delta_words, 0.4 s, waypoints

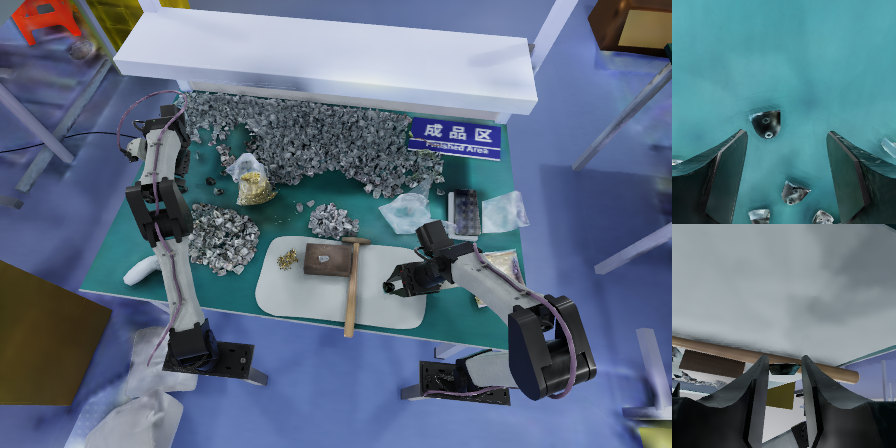R 160 888 284, -30 95 7, 17 12 -98, 27. L -471 894 624, -54 84 5, -2 -7 100, 66. Camera 929, 1 89 46, 100 -1 0

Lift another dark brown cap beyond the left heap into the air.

R right 1 down 5 near 14 tipnear 2 ccw 1 tipleft 1 close 12 L left 6 down 5 near 9 tipnear 2 open 1
